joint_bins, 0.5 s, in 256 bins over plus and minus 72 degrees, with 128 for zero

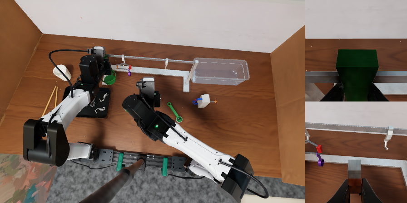R joints 61 78 61 -20 49 27, 298 -4 282, 92 5 -39, 8 -100 4, 10. L joints -4 86 51 11 -3 -3, 459 230 219, 92 0 -40, 0 -100 0, 22. Camera 17 -44 871, 34 2 -94, 10 -100 1

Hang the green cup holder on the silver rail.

78 126 111 148 84 102 0 128 130 124 135 127 128 1
